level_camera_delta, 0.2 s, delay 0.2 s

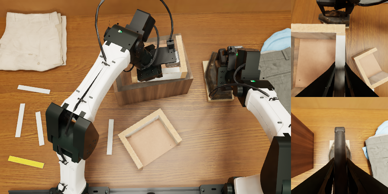R 278 790 392, -1 78 63, 100 -1 3, 27. L 39 718 349, 49 87 3, 9 -2 -100, 18. Camera 907, -1 94 35, 100 1 0

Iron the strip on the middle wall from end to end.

R499492501501499500473 L501486499504500497499
